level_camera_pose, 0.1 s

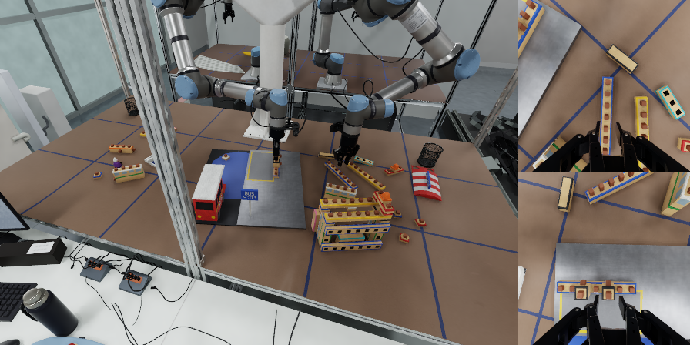R 84 753 1074, 0 100 -1, -8 -1 -100, 45. L 402 760 1021, 0 100 0, 92 0 40, 36. Camera 842, 0 62 78, 100 0 0
R521688519500600499492499400045 L601690505500600500592500540036

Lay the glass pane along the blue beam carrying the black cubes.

R511684518500600499476499403034 L601690505500600500592500540035
